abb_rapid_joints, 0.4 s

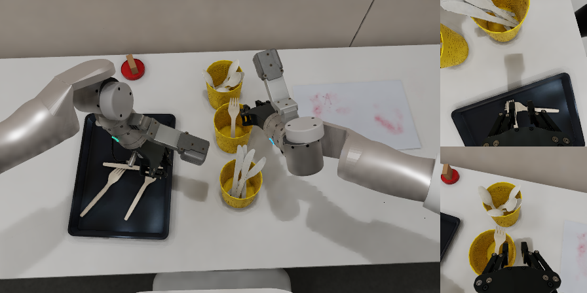R joints 89 42 -108 -107 116 13 -44, 528 -90 144, 66 23 -71, 32 -95 -2, 22. L joints -102 39 118 -93 -40 25 -60, 401 104 117, -12 -25 -96, -96 29 5, 21. Camera 149 -10 852, 38 -1 -93, -3 -100 0
T_ROB_R: MoveAbsJ [88.9,41.6,-107.6,-107.5,116.0,13.1,-44.0], vmax, fine, tool0;
T_ROB_R: g_MoveTo 22.2;
T_ROB_L: MoveAbsJ [-102.5,38.6,118.3,-93.0,-39.8,24.6,-59.6], vmax, fine, tool0;
T_ROB_L: g_MoveTo 20.7;

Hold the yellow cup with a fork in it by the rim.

T_ROB_R: g_MoveTo 22.5;
T_ROB_L: MoveAbsJ [-102.9,35.3,122.5,-92.9,-35.2,33.1,-56.7], vmax, fine, tool0;
T_ROB_L: g_MoveTo 21.9;
